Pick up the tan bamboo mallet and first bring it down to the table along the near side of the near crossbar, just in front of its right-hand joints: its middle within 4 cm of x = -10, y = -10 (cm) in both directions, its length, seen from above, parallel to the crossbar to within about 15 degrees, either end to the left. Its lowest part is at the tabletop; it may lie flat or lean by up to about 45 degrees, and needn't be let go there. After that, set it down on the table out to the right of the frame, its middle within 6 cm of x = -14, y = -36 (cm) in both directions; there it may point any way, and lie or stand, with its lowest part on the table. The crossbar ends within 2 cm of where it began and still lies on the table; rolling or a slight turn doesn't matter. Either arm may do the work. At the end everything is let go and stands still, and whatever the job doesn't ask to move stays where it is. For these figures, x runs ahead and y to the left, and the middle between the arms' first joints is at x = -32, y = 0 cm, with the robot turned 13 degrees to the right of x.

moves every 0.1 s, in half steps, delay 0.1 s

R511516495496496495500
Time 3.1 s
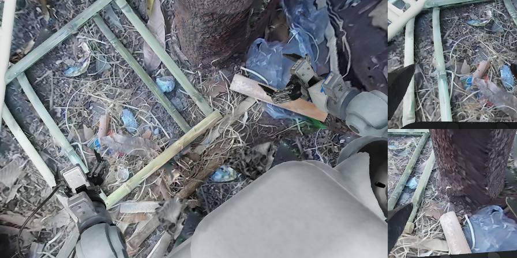C580 R549806343437558552564500577102e648713249 L424811286465562570589499546101e484750150

R521534490494492491500
R532550488493488486500
R538558487491488485500
R539560485489488483500
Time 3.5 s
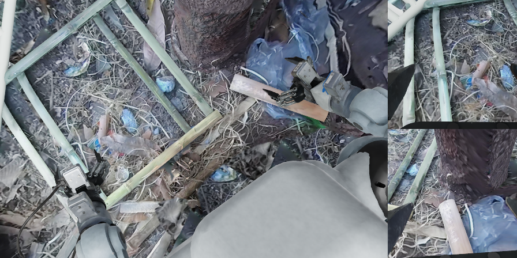C580 R553813341438564546559499581102e650712253 L424811286465562570589499546101e484750150

R539558485489488483500
R538558487489486483500
R538558487491486485500
R538558487492486483500
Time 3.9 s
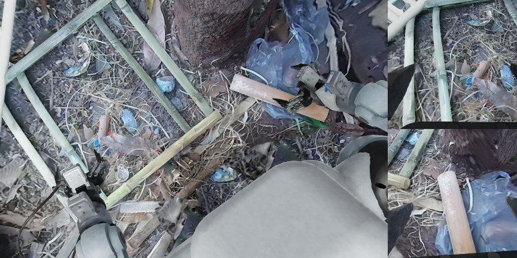C580 R560824338442573535551499586102e651711260 L424811286465562570589499546101e484750150

R537558484489488483500
R522536493494492491500
R521530494496494492500
R523534491495492489500
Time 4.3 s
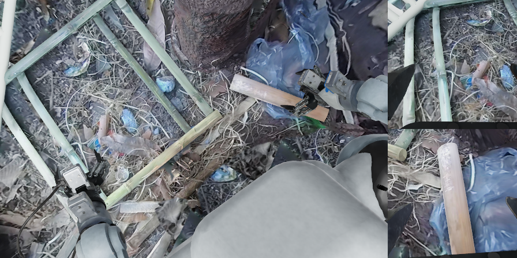C580 R566834335446580526544500590102e650711267 L424811286465562570589499546101e484750150

R524536492495492489500
R514522497497494493500
R512518496496496495500
R511516495496496495500
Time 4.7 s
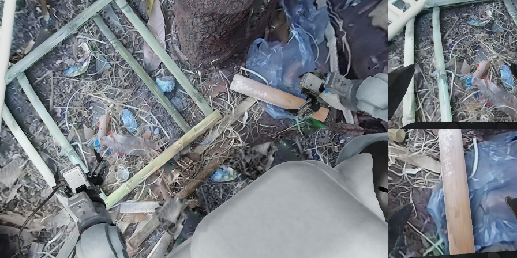C580 R569838334450584522540500592102e650712270 L424811286465562570589499546101e484750150

R512518496496496495500
R509516497498496496500
R511514498499496494500
R511514498
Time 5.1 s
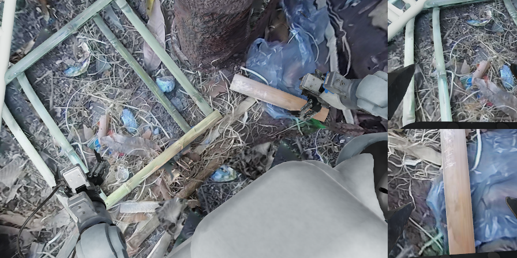C580 R571841333452585519538501593102e649712271 L424811286465562570589499546101e484750150

R508512498498498496500
R507510497
R503504499
hold
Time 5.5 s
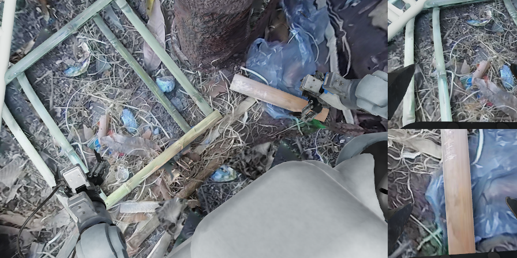C580 R572843333453587518537501593102e649713272 L424811286465562570589499546101e484750150

hold
hold
R492518504498498499478
R486532507498498499478
R477546513500500500483
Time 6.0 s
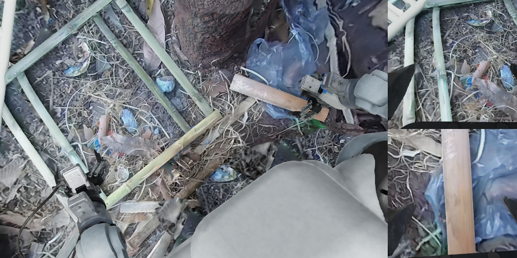C580 R571845333453587517536501593090e648715273 L424811286465562570589499546101e484750150

R476550511500500500495
R480538508
R485530509
R487528506
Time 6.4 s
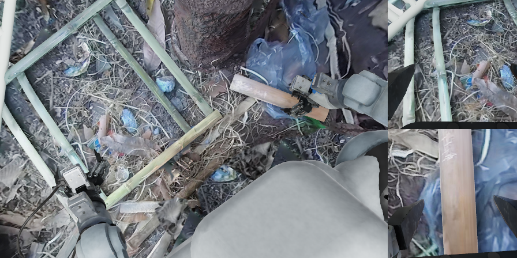C580 R567854335453587517535501594080e644723274 L424811286465562570589499546101e484750150

R486526503
R488520504
R489516505
R493512503
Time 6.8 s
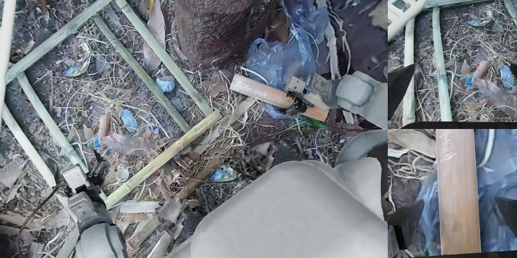C580 R565858336454587517535501594080e641728275 L424811286465562570589499546101e484750150

R494510501
R494512501
R492514502
R493510500
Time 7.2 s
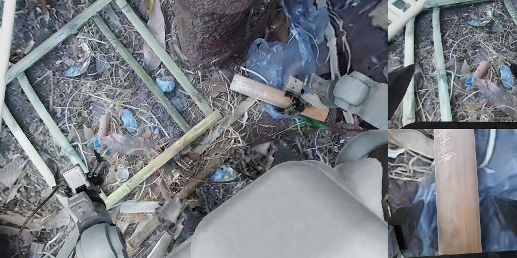C580 R564861337454587517535501593080e639730275 L424811286465562570589499546101e484750150

R496504499500500500460
R497502501500500500460
R500502500500500500460
R500500500500500500460
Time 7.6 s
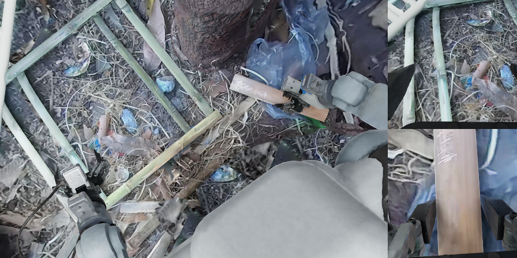C580 R563861337454587517535501594048e638731275 L424811286465562570589499546101e484750150

R500500500500500500460
R500500500500500500460
R500500500500500500460
hold
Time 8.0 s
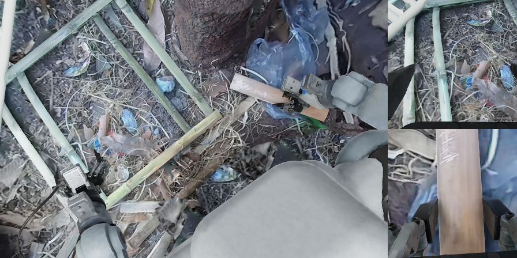C580 R563861337454587516535501594045e639730275 L424811286465562570589499546101e484750150

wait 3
R500480500
R498460499
R487440494501492503490
R475432491501484503490
R461442476502478501490
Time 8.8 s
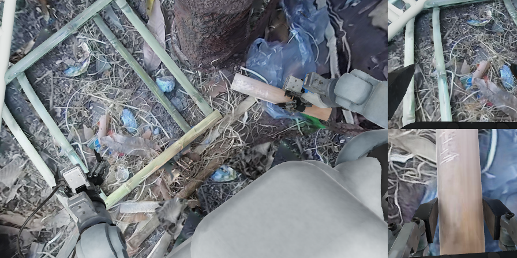C580 R563854335454587514532501595045e642726276 L424811286465562570589499546101e484750150

R449454469501476503490
R441470459501476503490
R443484455499476502490
R436490455501476503490
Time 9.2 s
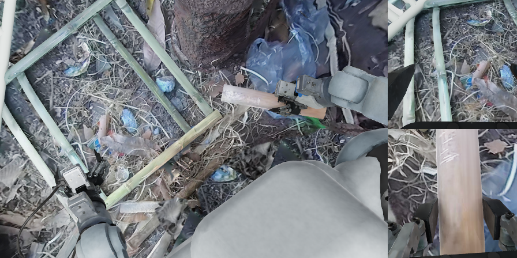C580 R553847327452587506515501599045e643722280 L424811286465562570589499546101e484750150

R437492458501476503490
R437494458501476503490
R435494457499476502490
R436494455499476502490
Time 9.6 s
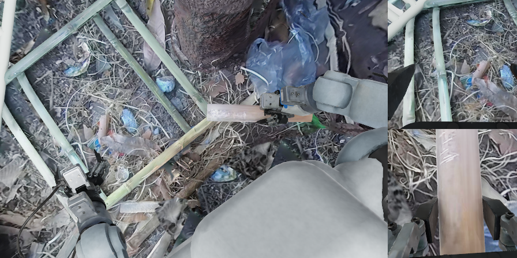C580 R544847320452588499500501600045e641725282 L424811286465562570589499546101e484750150

R435492457499476504490
R437494458499476504490
R438494456501476503490
R436494455501476503490
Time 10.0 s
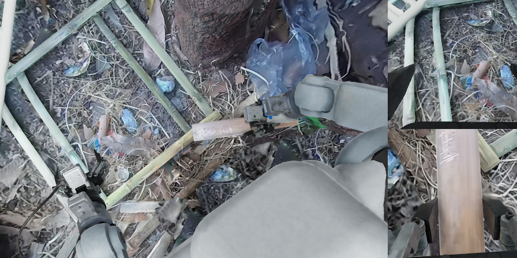C580 R534847311452587491483501599045e636730285 L424811286465562570589499546101e484750150

R434494454499476502490
R435494457499476502490
R437492458501476503490
R438492456501476503490
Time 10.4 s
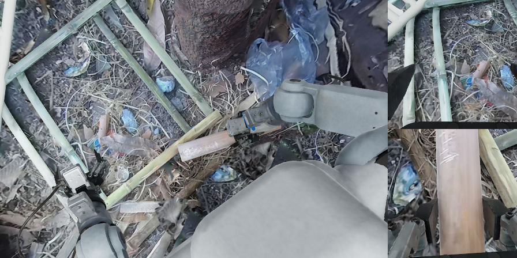C580 R523848303455587483467501594045e630736288 L424811286465562570589499546101e484750150

R439494455498476503490
R436496455498476503490
R440502460499476502490
R444514461499476502490
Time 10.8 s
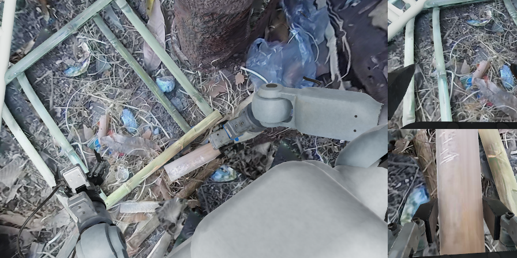C580 R512848294458587475451502587045e622742291 L424811286465562570589499546101e484750150

R449524464501478503490
R469518477500486500490
R483524486500492500490
R486530493500494500490
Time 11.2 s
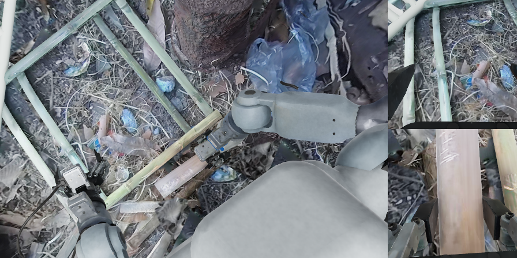C580 R504852287461587470440501580045e614748293 L424811286465562570589499546101e484750150

R487532491499494502490
R487522491
R494520498
R494516498
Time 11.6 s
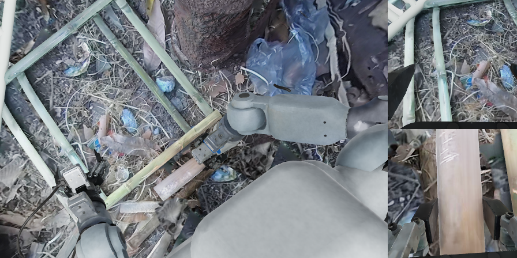C580 R502858286462587468438501578045e610750292 L424811286465562570589499546101e484750150

R496514499
R496512499
R496512499
R494512498
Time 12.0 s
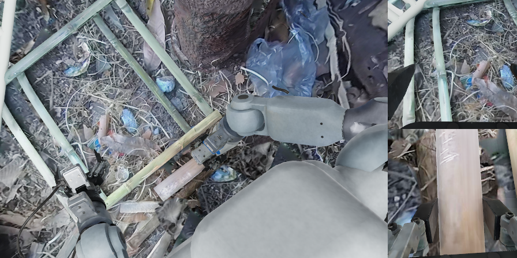C580 R502861286462587468438501578045e608752292 L424811286465562570589499546101e484750150

R494508498
R496502499
hold
hold
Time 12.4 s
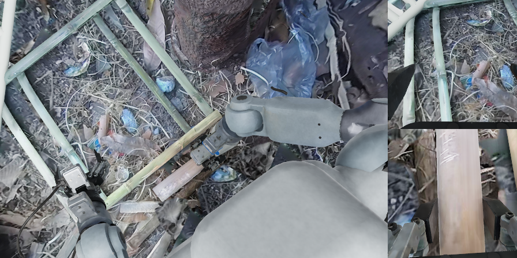C580 R501862286461586468438501578045e608752292 L424811286465562570589499546101e484750150

hold
R502482501
R502460501
R506440506500502500490
R508432513499506502490
R523440523501518503490
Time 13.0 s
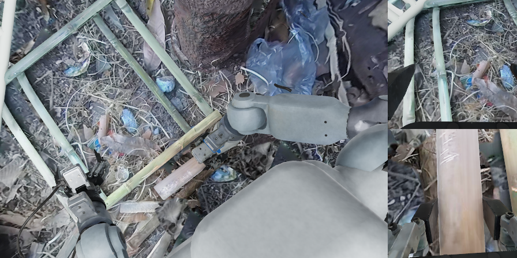C580 R503855287462587469439502579045e612749292 L424811286465562570589499546101e484750150

R535450530501528503490
R546468533499530502490
R548480536499530502490
R550488540500532500490
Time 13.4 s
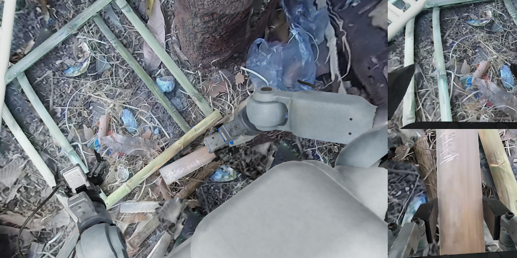C580 R511848294456587477455501589045e623743289 L424811286465562570589499546101e484750150

R553492540500532500490
R551494539500532500490
R553494540500532500490
R553494540500530500490
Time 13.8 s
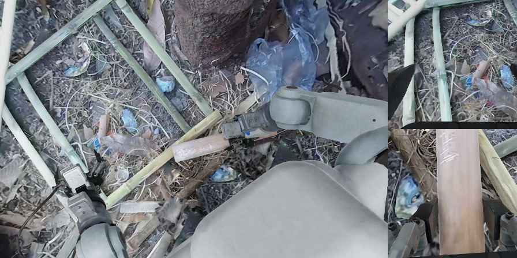C580 R523847303452587489480501598045e632736283 L424811286465562570589499546101e484750150

R553494543500530500490
R553494543500532500490
R552494541501532503490
R552494541501532503490
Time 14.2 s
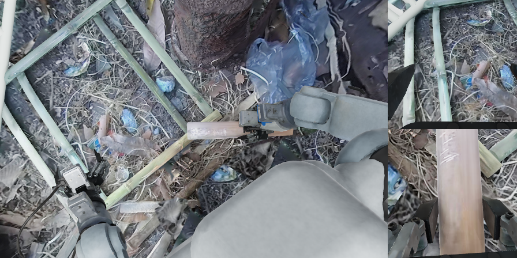C580 R533847311451587498499502600045e637732277 L424811286465562570589499546101e484750150

R553496543500532500490
R553500543500532500490
R553502543500532500490
R550514540500532500490
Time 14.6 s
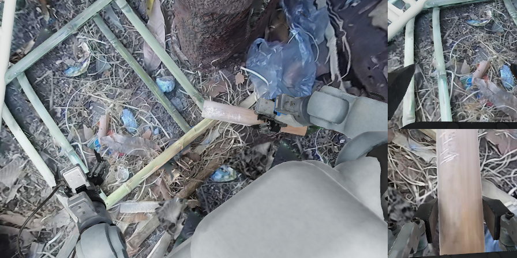C580 R543847319452587510522502598045e641729270 L424811286465562570589499546101e484750150

R544524539500530500490
R526518522500518500490
R516522515502512501490
R508528513502512501490
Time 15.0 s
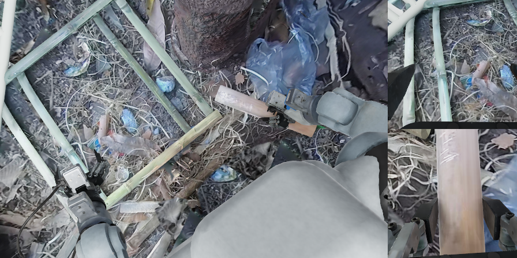C580 R551851324454587517538501592045e640730264 L424811286465562570589499546101e484750150

R509530511500512500490
R503522509499508502490
R499516509
R496514507
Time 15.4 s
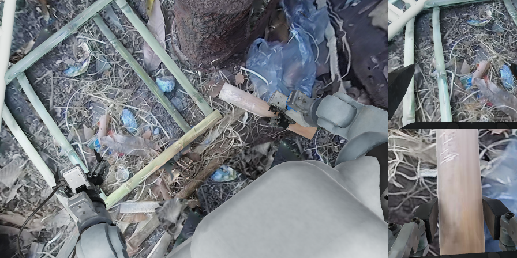C580 R554857326456587520544501590045e638733262 L424811286465562570589499546101e484750150

R495512504
R496512502
R496512502
R493512503
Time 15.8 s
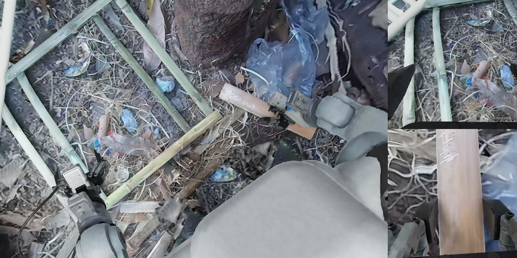C580 R554860326456587520545502590045e636735262 L424811286465562570589499546101e484750150

R493506503
R497502501
hold
hold
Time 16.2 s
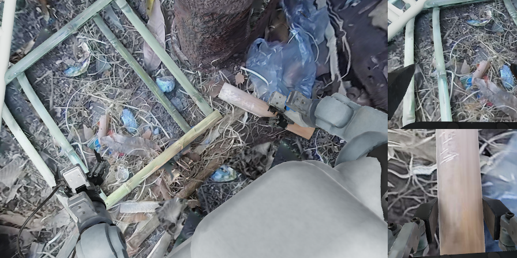C580 R553861327455587521545502590045e635736263 L424811286465562570589499546101e484750150

hold
R497500501500500500523
R497500501500500500523
R497500501500500500521
R500500500500500500507
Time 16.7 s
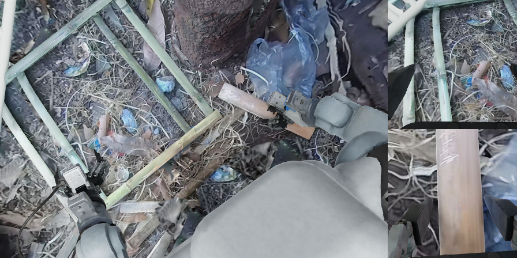C580 R553861327455587521544502590063e635736263 L424811286465562570589499546101e484750150

hold
hold
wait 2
R511480495500500500522
R519462489500500500522
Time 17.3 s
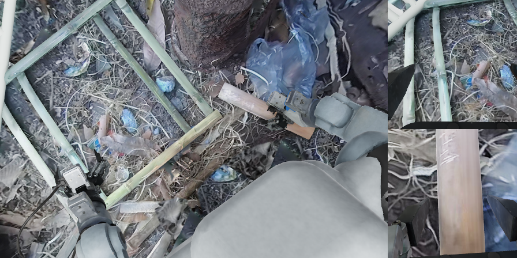C580 R553861326455587521544502590070e636735262 L424811286465562570589499546101e484750150

R537430484500500500516
R545408479500500500505
R550400478
R547402476
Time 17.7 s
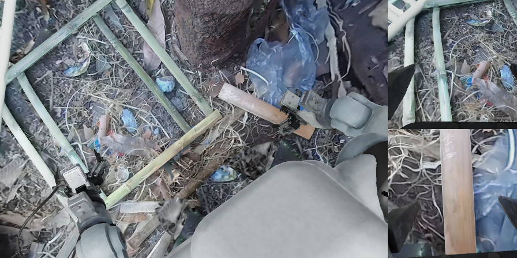C580 R561847323455587520545502589089e644724260 L424811286465562570589499546101e484750150

R527442484
R508478496
R497496501
hold
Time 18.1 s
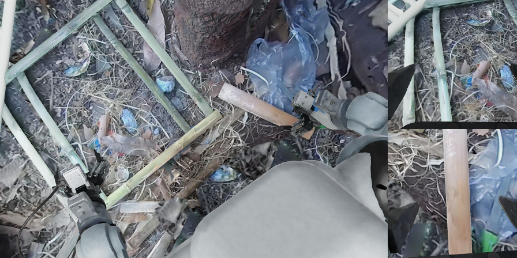C580 R565838321455587520545502590089e649713258 L424811286465562570589499546101e484750150

hold
hold
hold
hold
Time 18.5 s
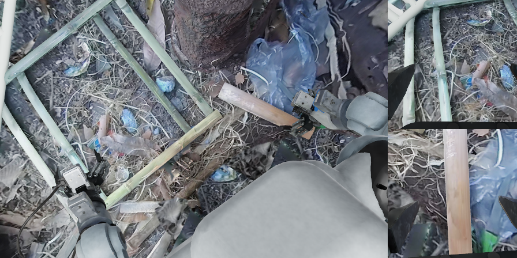C580 R565838321455587520545502590089e649713258 L424811286465562570589499546101e484750150

hold
hold
hold
hold
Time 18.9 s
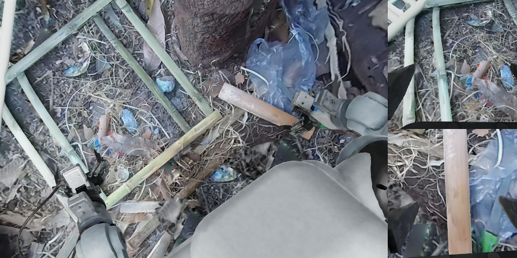C580 R565838321455587520545502589089e649713258 L424811286465562570589499546101e484750150

hold
hold
hold
hold
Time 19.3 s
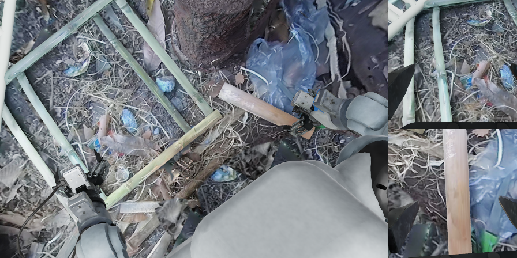C580 R565838321455587520545502590089e649713258 L424811286465562570589499546101e484750150

done
